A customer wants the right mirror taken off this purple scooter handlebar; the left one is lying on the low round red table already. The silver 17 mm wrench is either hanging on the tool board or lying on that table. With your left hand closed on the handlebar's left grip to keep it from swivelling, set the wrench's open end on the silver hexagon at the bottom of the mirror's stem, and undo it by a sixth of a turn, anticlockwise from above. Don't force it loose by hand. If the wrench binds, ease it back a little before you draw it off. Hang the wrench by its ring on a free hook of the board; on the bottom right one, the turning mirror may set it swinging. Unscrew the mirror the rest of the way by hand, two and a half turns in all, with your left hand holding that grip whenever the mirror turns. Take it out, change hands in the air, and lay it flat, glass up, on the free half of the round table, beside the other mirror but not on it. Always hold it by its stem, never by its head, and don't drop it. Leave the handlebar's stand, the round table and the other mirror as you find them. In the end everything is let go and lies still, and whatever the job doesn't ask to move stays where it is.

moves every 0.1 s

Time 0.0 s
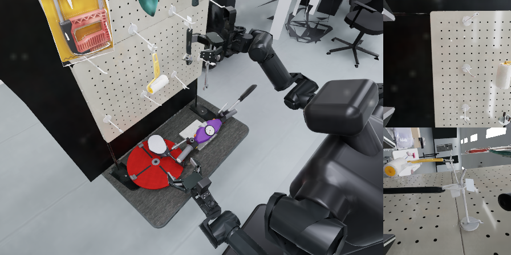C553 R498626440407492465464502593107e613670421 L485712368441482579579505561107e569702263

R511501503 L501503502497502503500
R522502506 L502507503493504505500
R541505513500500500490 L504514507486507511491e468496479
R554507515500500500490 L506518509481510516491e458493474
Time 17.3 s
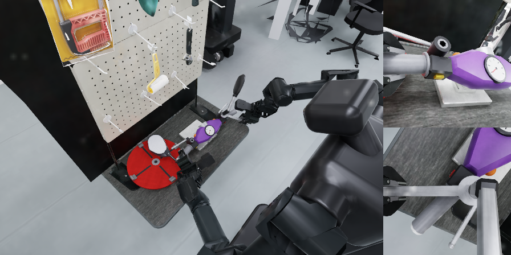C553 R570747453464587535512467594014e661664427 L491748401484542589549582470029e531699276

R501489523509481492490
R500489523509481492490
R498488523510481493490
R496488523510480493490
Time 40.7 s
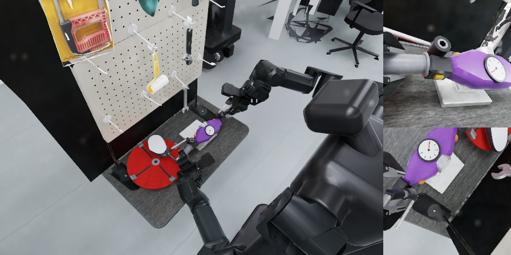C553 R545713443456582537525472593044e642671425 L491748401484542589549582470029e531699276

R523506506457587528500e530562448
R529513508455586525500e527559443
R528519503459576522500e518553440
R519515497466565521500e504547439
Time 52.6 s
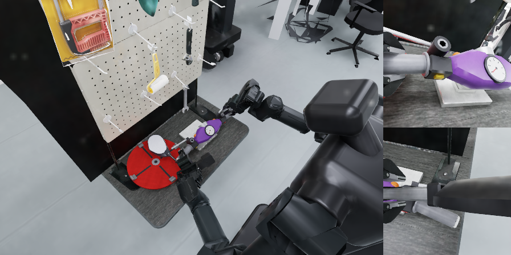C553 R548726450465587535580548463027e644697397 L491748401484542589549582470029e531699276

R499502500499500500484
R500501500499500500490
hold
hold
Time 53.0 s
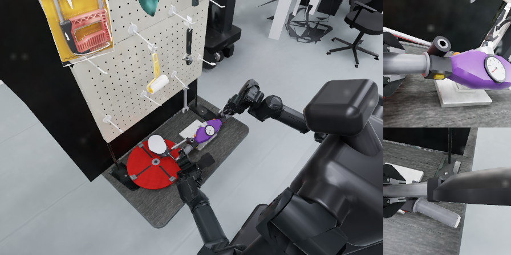C553 R548726450465587534580547462018e645696398 L491748401484542589549582470029e531699276

hold
R499501501503494498506
R499500501505488495500
R499500501510478491500
R499500501513470488500
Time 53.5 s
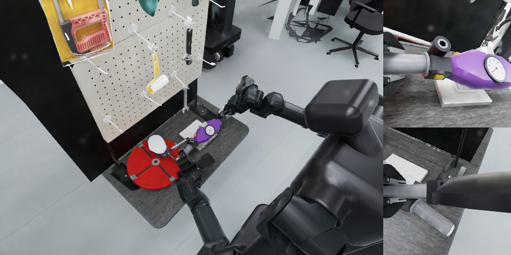C553 R548726450465587535590541488019e647692404 L491748401484542589549582470029e531699276

R499499502514468487500
R499499502514468487500
R499499502514468487500e503469533
R499499502514468487500e498470531
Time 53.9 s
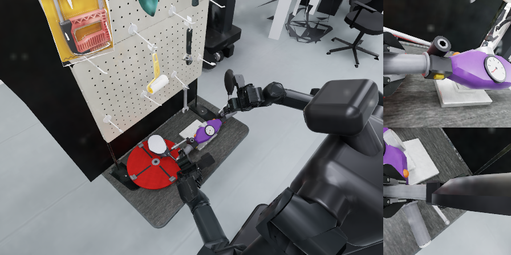C553 R547726450465587535590521538019e650682416 L491748401484542589549582470029e531699276

R498499502514467487500
R498499502514468487500
R498499501514468487500
R498499501514468487500
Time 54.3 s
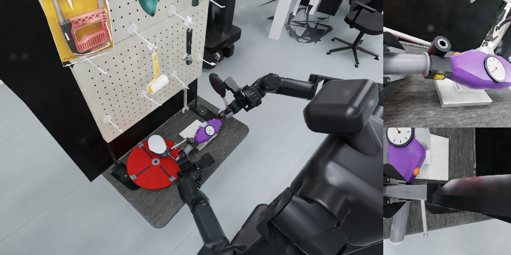C553 R547726450464586536567497574019e647673424 L491748401484542589549582470029e531699276

R498499501513468487500
R499499500513468487500
R499499500514469487500
R499499499515468487500
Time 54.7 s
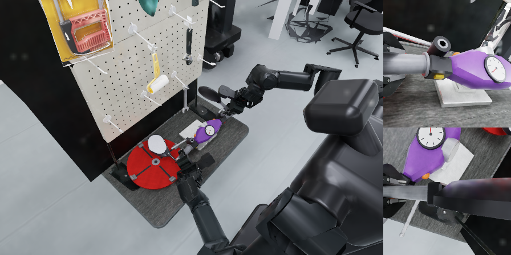C553 R547726449463586535517469594019e641663430 L491748401484542589549582470029e531699276

R500499499515468487500
R500499499515468487500
R500500499514467487500
R501500499514467487500
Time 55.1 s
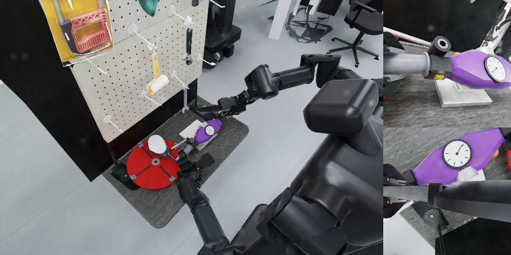C553 R547726449463586534473455585019e639653435 L491748401484542589549582470029e531699276

R501499500515467487500
R502500500515467487500
R502499501515468487500
R503499502515468487500
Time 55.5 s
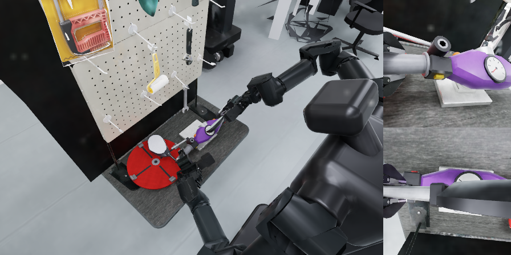C553 R547727448462586534426450545019e637638438 L491748401484542589549582470029e531699276

R503499502512475489500
R502499503509482492500
R501499503505491496490
R500499503502498499490
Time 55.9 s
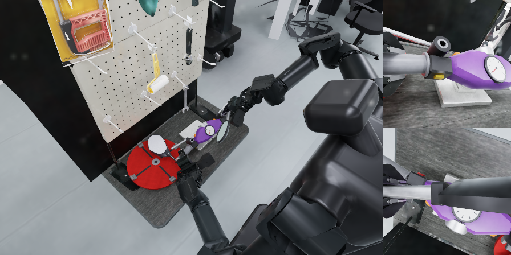C553 R547727448463586534414454522019e635631438 L491748401484542589549582470029e531699276

R500499503
R500499503
R500499503
R500499503
R500499503
R500499502
R500499502
R500499502
R500499502
R500499502
R500499502
R501496501
R502494500
R503492499
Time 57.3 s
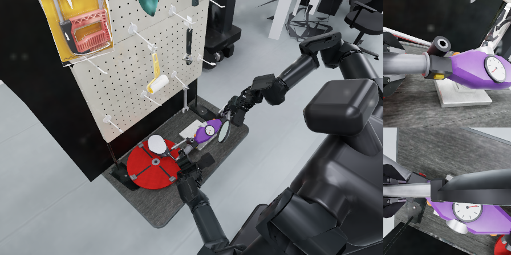C553 R548726448463586534414454522018e635631438 L491748401484542589549582470029e531699276

R503492498
R503492498
R502492498
R501495499
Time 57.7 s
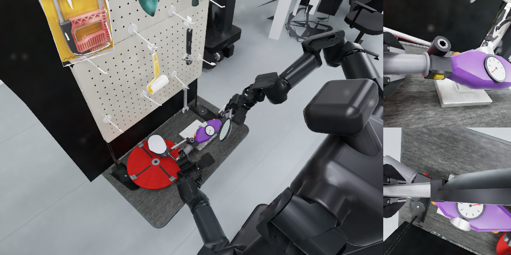C553 R549723448463586535414454522018e637629438 L491748401484542589549582470029e531699276

R499499496
R499500496
R499500496
R499500496
R499501496
R499501497
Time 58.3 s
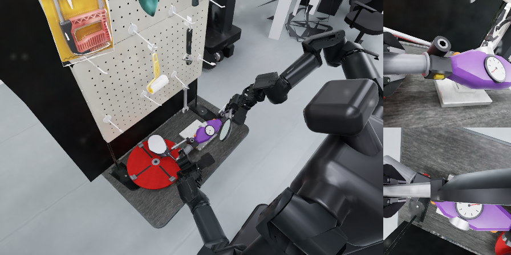C553 R549722448463586535414454522018e637629438 L491748401484542589549582470029e531699276

R500500498
hold
hold
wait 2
R501497498 L501499501500500500531
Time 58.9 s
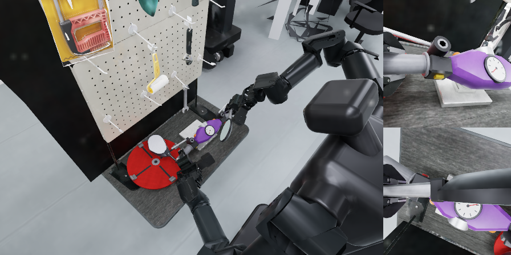C553 R549722447463586535414454522018e637629438 L491748401484543589549582470030e531699276

R503493497 L501499501500500500531
R502487495501499502490 L502493491500500500526
R501483493502498503490 L504488482500500500509
R492486489506493510490 L505478468501497496500
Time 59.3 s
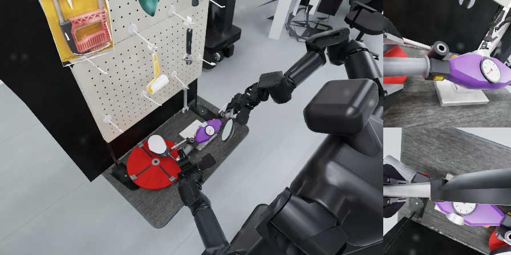C553 R548717444457583536416449517018e640627438 L493744396484542589550581470058e533699271

R483489488510489517490 L509469459502496492500
R483497485510488518490 L510465465506491482500
R483500484509487518490 L510466475508486473500
R482501483509487517490 L512465481509485470500
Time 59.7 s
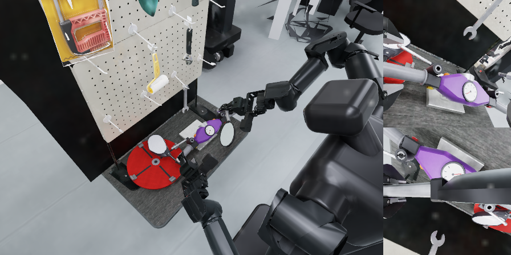C553 R539712439429560536433426493018e641632438 L497730385483540590576564486058e543699258

R482501483510488517490 L511464481510485470500
R475501479510489516490 L510464480510484470500
R470502476509489515490 L509464480510484470500
R463500470508489515490e473530494 L510465484510485470495e531501500
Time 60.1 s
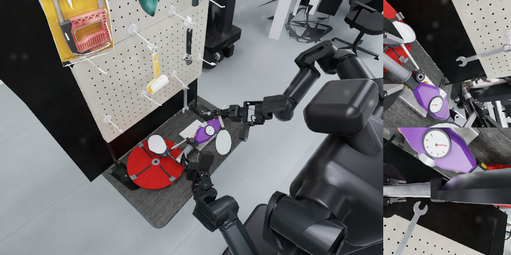C553 R527710430411535530457415471018e634640437 L502716378480535591596523512058e560701258

R460499469508490515490e469532491 L510466486509485471495e525501504
R458499467508490515490 L512478503507488477492
R457499467508490515490 L514488519507490481495
R458498469508490514490 L512495521505493487495e507504520
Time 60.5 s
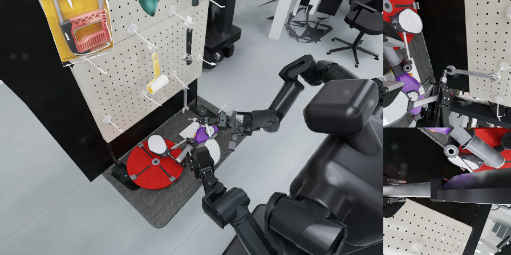C553 R510708418402510518482412455018e621651432 L507709380476534591595489529050e569703265

R460498470508491514490 L508496515503496492500e495502507
R467498475506492511490 L503499506
R473500479504494509490 L501500502
R483500488503496506490 Le487499490
